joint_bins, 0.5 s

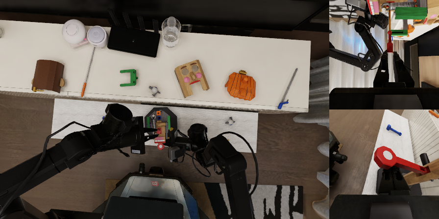R joints 25 137 -46 -65 51 -70, 287 -20 -20, -2 96 -28, 94 11 32, 0. L joints -47 100 -92 27 -9 -138, 341 -7 234, 11 -70 -71, 99 15 0, 11. Camera 384 -34 870, 5 1 -100, 8 -100 -1

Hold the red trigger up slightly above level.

128 128 128 128 128 128 0 133 131 140 116 122 134 0
